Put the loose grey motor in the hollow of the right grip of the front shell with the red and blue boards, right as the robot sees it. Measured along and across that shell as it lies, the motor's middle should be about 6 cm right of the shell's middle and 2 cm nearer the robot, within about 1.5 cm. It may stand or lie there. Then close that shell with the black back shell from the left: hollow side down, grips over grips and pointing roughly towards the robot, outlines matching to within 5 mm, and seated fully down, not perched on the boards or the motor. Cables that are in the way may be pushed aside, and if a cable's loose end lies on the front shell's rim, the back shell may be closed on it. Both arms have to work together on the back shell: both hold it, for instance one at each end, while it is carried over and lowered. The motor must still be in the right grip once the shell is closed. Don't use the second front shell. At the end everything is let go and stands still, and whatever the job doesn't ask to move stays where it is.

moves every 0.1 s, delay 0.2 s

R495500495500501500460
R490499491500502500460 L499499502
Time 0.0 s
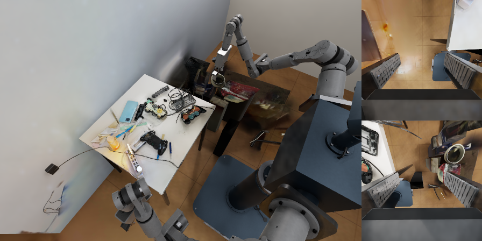C560 R559718458498600504555498583083e606689439 L460718265500600500555500584082e489697242

R479498479500504500470 L499499502
R470498470500506500490
R462497461499507501507
R458497457499508501505
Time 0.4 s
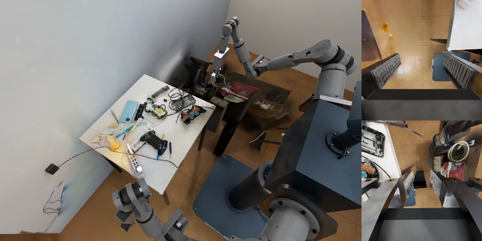C560 R554718451499600503560498580036e601688434 L460718265500600500555500584082e489697242

R457496455499508500500
R457496454499508500500
R457497455499508500500
R458499455499508500500
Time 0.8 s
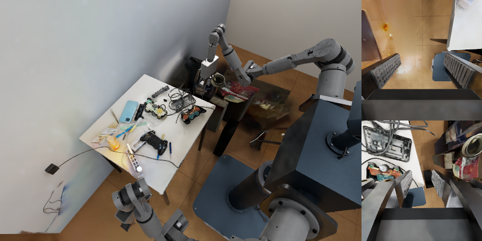C560 R537717433500600501569499572040e587685420 L460718265500600500555500584082e489697242

R464503460499507500500
R469507465499505500500e487488481
R480514478e496496494
R489520490
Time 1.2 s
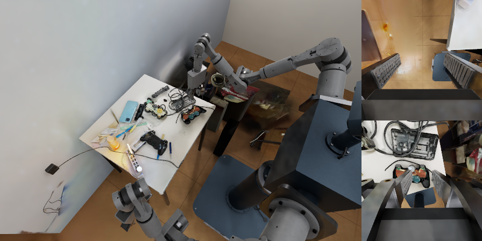C560 R521719415501600499577500563040e578680406 L460718265500600500555500584082e489697242

R495516496
R498511498
R498505501e503502507
R499501502e502500508
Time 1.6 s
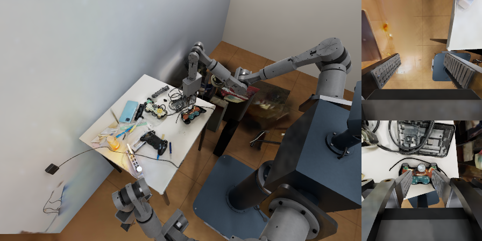C560 R517725410501600499578500563040e577680404 L460718265500600500555500584082e489697242

R499499504
R499499502
R499499502
hold
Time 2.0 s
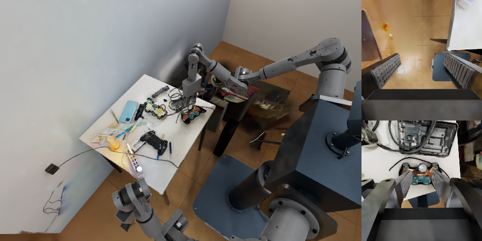C560 R516726410501600499578500563040e578680405 L460718265500600500555500584082e489697242

hold
R499507502
R499514502
R500519502
R500522503e508507509
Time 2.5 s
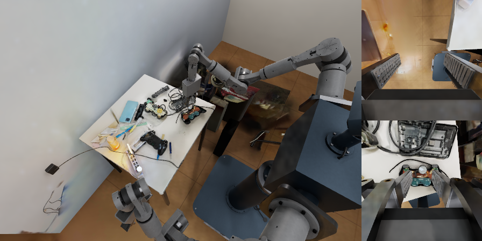C560 R516728411500600500578500562040e578681405 L460718265500600500555500584082e489697242

R501519502e508506511
R501515503
R500512501
R501510500
